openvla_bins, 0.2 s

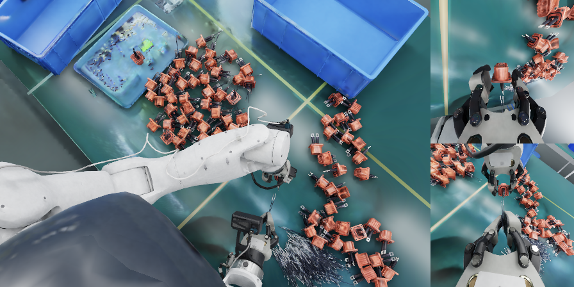R 138 190 896, 39 -69 61, 90 15 -40, 2. L 186 91 968, 32 35 88, 90 16 -40, 41. Camera 1040, 0 -29 -96

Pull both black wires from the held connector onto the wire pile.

134 137 130 127 117 115 0 116 119 128 130 127 132 0
